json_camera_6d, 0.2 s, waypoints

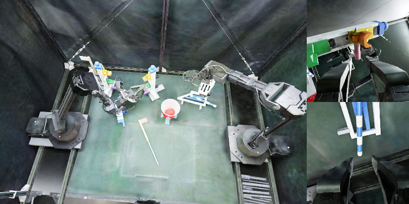R 293 -49 976, 18 47 86, 45 -82 35, 31. L -42 -83 946, 80 -56 -20, -33 -15 -93, 23. Camera 984, 1 -42 -91
{"right": {"position": [0.293, -0.049, 0.976], "rotation": [-0.874, -0.327, 0.360, 0.451, -0.820, 0.352], "gripper": 0.031}, "left": {"position": [-0.042, -0.083, 0.946], "rotation": [-0.493, -0.814, 0.307, -0.331, -0.151, -0.931], "gripper": 0.023}}

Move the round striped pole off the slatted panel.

{"right": {"position": [0.317, -0.032, 0.991], "rotation": [-0.863, -0.289, 0.414, 0.451, -0.810, 0.376], "gripper": 0.030}, "left": {"position": [-0.042, -0.083, 0.946], "rotation": [-0.493, -0.814, 0.307, -0.332, -0.150, -0.931], "gripper": 0.024}}
